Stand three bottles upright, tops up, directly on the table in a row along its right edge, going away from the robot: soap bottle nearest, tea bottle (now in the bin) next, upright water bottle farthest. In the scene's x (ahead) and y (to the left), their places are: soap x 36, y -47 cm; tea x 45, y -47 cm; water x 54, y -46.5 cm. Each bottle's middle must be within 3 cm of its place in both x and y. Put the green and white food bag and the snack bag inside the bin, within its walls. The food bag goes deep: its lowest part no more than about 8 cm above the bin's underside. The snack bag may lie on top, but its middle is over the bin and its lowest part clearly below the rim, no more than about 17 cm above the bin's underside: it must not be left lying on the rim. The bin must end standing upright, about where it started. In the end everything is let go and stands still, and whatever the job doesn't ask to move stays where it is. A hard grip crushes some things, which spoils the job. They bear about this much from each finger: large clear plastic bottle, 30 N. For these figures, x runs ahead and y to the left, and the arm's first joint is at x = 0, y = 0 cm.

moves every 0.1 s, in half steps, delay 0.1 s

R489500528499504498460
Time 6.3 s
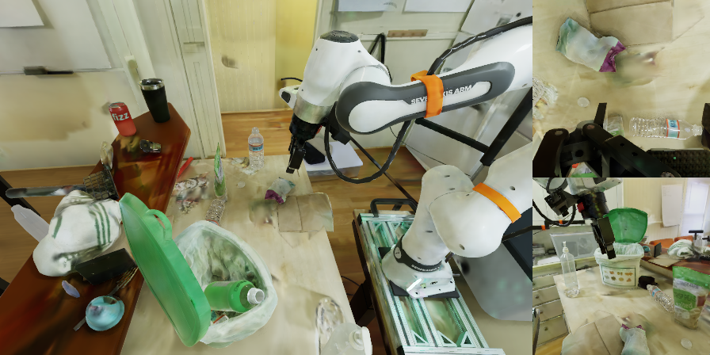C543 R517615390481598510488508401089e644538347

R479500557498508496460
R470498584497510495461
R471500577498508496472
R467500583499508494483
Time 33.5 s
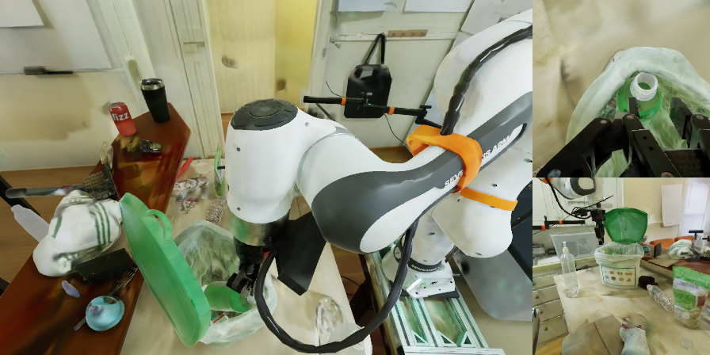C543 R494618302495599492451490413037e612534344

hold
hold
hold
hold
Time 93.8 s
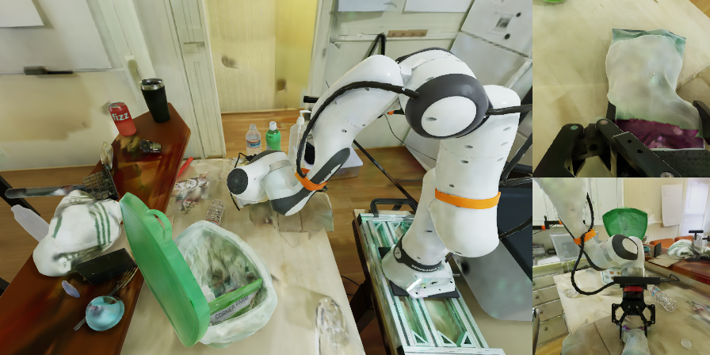C543 R512675415535574558586500449073e576545359

R503504496500500500460
R503504496
R503504496
R503504496
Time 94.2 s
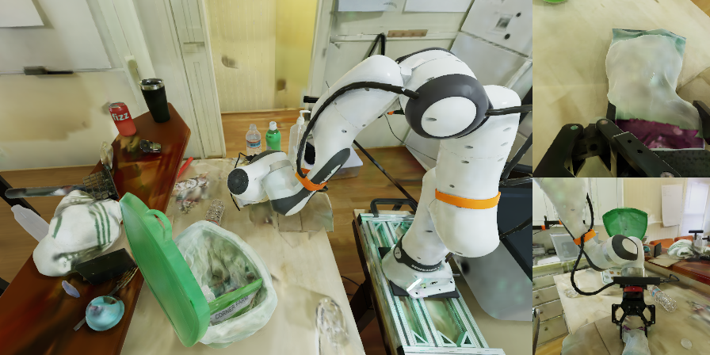C543 R512675416534574558586500449073e577545359

R503504496
R503482496
R503462496
R503426496
R503390496
R505372497
R509370496
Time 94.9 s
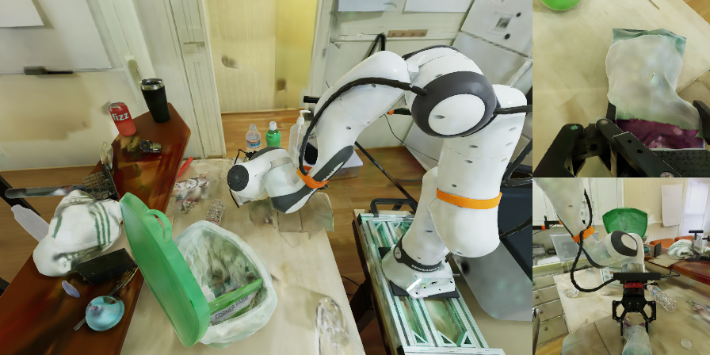C543 R511669416533574559586502449073e579543358

R510402493
R512434492497502495490
R513462491496502493490
R513476491496502491490
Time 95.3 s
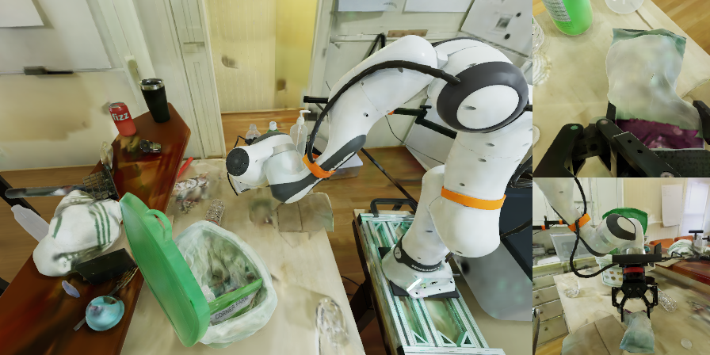C543 R510658416532574559586504449073e586540357

R512478492496502491490
R510476493496502493490
R504476496
R499478498
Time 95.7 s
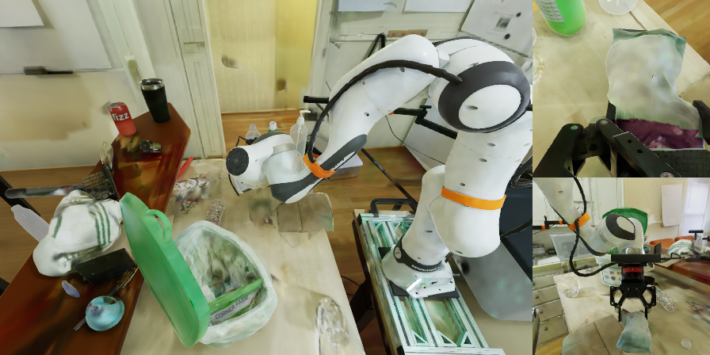C543 R512658415534574558586501449073e587540356

R497484499
R496492502
hold
R499504503
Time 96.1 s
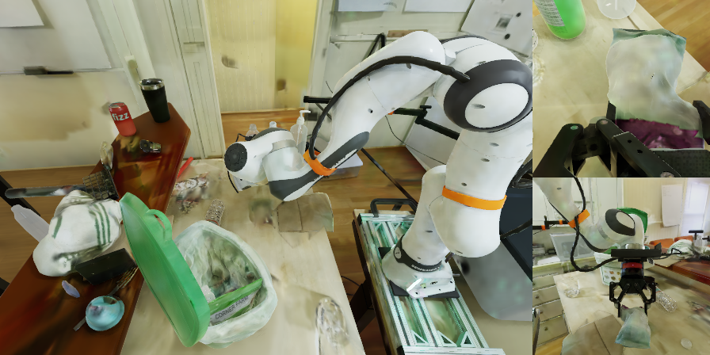C543 R512655415535574558586500449073e588539356

R499506503
R499506503
R499506503
R499506503
R499506503
R499504503
R498504501
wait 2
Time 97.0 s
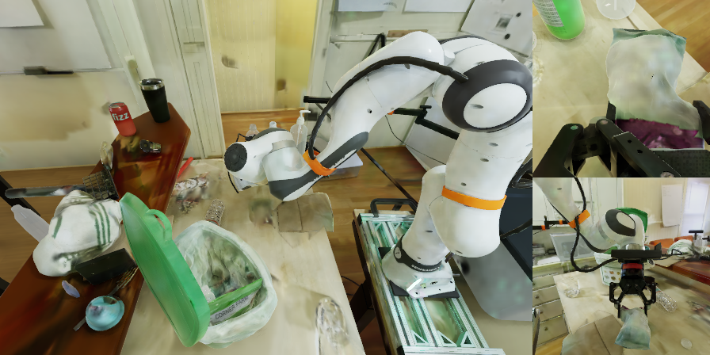C543 R513655415535574557586499448073e588539356

R496500500
R496500500
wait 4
R480474468496502504490
R460448433490502507490
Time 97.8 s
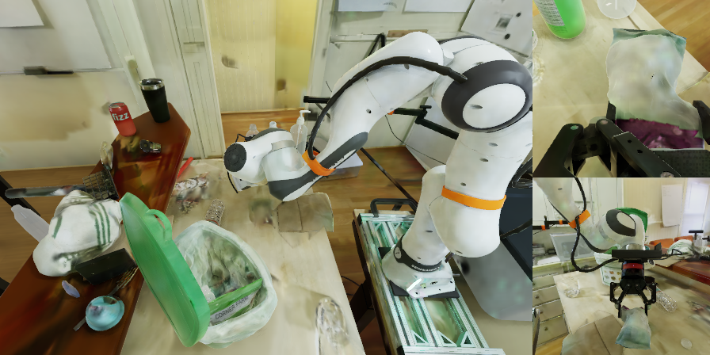C543 R512655415535574557586500449073e588539356

R445424402485504510490
R442406386482504509490
R445398380482504509490
R448398381480504510490
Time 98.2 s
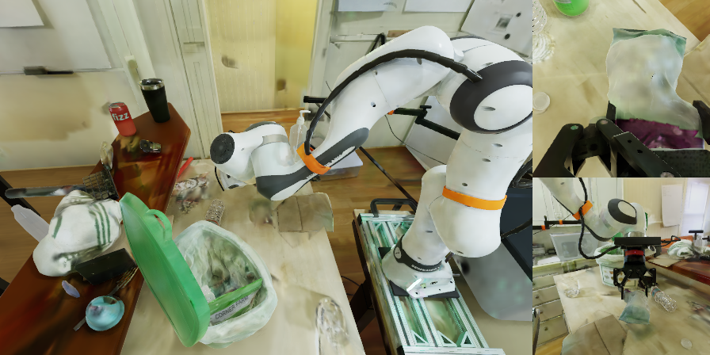C543 R503647402531580551584501446073e588539354

R451402382478504511490
R451406383476504510490
R451408383474504511490
R453410383475504512490
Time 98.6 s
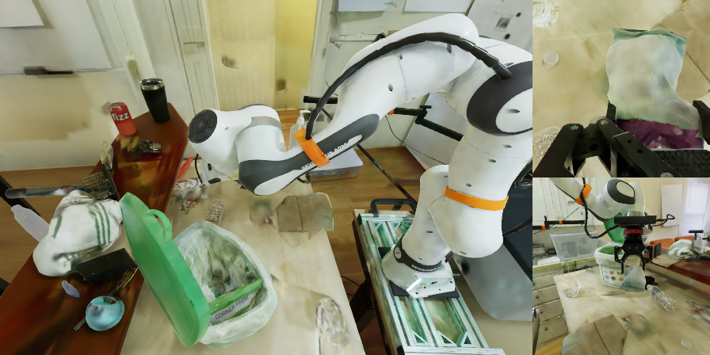C543 R493633384526588541582502443072e590538351

R452412381473506513490
R454414380472506516490
R461424390474506515490
R467434402476508514490
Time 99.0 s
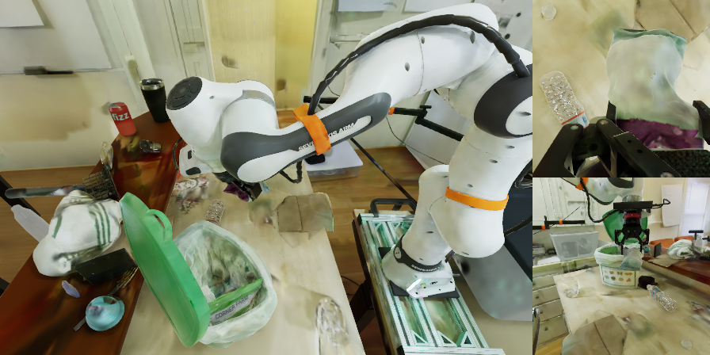C543 R484621366519595527581501441072e590538350

R474442412478508513490
R488458439485508510490
R490460438485508510490
R489460432483510511490
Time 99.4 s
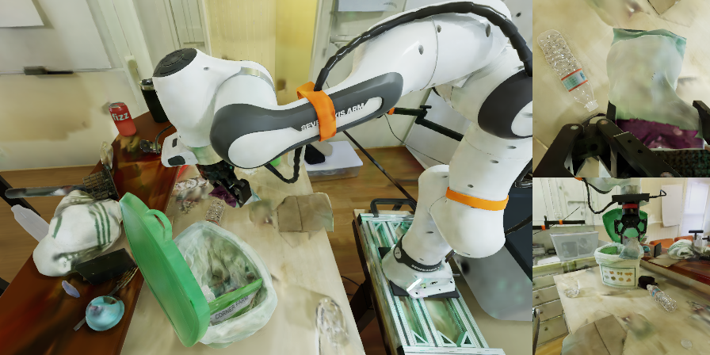C543 R478613353511598516579500439072e590538349

R483454419478510515490
R488462435484508512490
R483462435484508517490
R481462429480508519490
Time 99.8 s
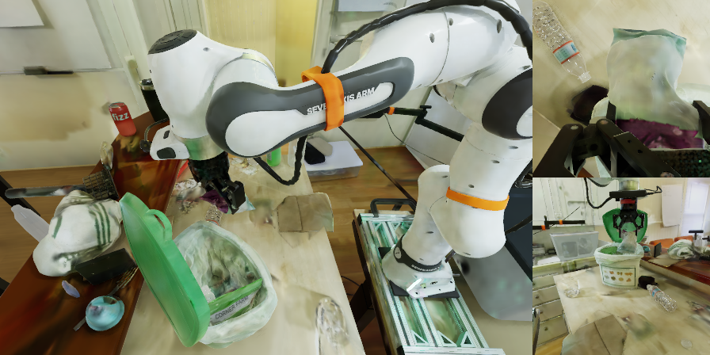C543 R475608343506600506577499437072e591538348

R475458418478510522490
R483468439484508517490
R484468436483508520490
R481468429479510521490
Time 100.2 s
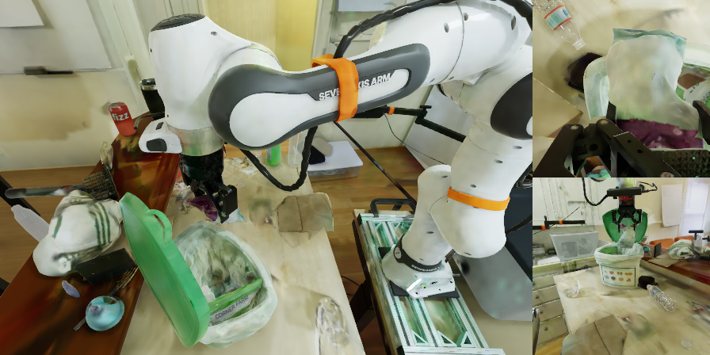C543 R471603333497600496575499434072e593537348

R480468423478510522490
R483474417473512527490
R486482413470514530490
R501510439474514528490
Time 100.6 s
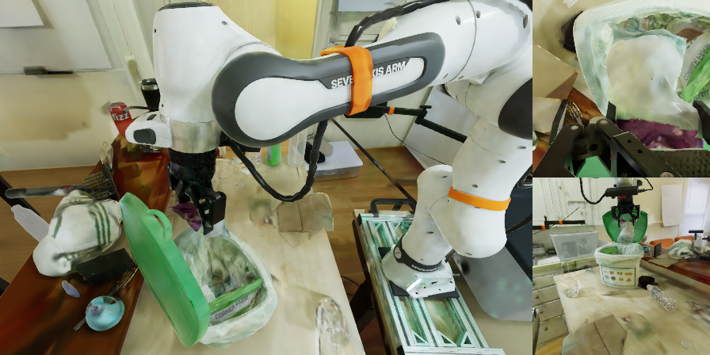C543 R465597322485597483573499432072e595537347

R517536467478512524490
R530566494483510520490
R537584511486508518490
R535588516493504512490
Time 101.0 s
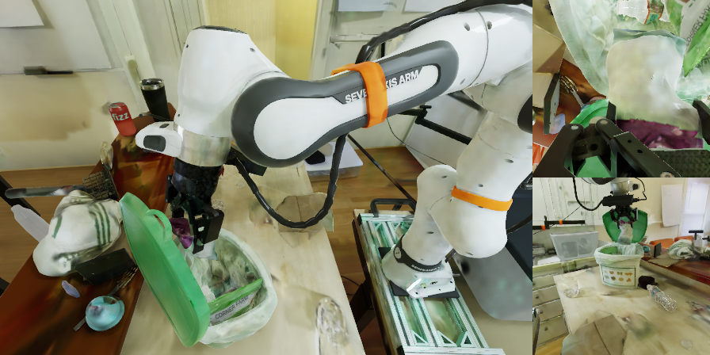C543 R462601314473592472569498427072e600535346

R533586517495502509490
R528584511499500507490
R522584505
R518590500
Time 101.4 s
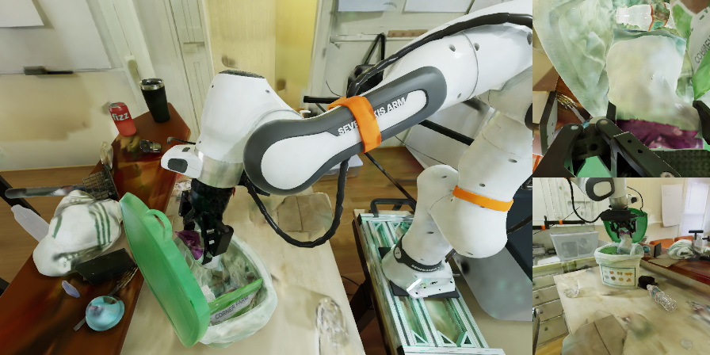C543 R464614316469590470567498426072e602535346

R513596496
R509590496
R506594495503496501490
R506596495
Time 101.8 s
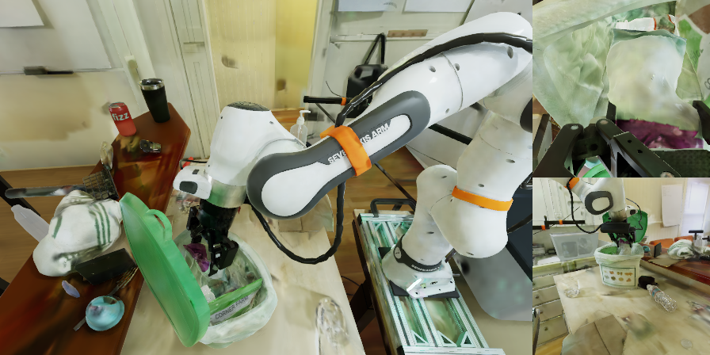C543 R465626316469590471567499425072e599536346

R506574495
R505578493504496500490
R505576493
R505564493504496500490
